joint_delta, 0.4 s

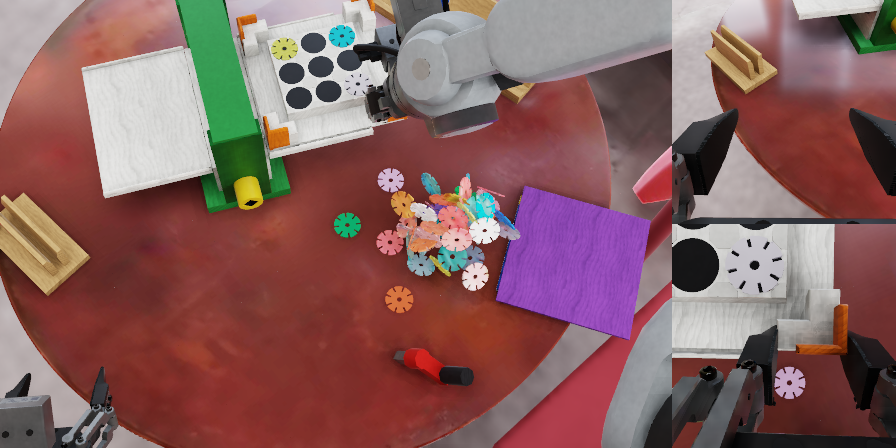R joints -113 -31 45 110 148 -1 39, 464 -412 100, 38 -18 -91, -43 -90 0, 38. L joints 29 -23 42 -132 -64 16 -31, 418 76 153, 69 -49 -53, -58 -82 0, 75. Camera 93 -8 971, 31 -26 -91, -65 -76 0

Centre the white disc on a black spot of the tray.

R498501500501497503499516 L500500500500500500500499
